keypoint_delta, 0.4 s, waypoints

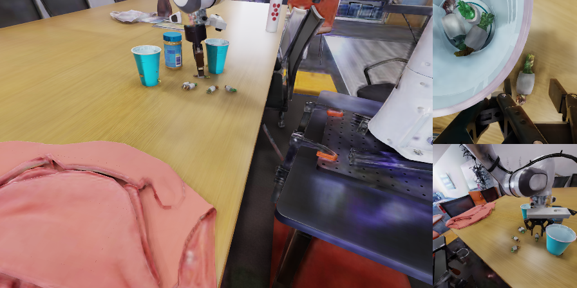R -41 349 920, 14 99 0, 14 -1 -99, 48. Camera 378, 3 60 80, 100 -5 0

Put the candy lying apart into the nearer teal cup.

R501510501502500498498502506
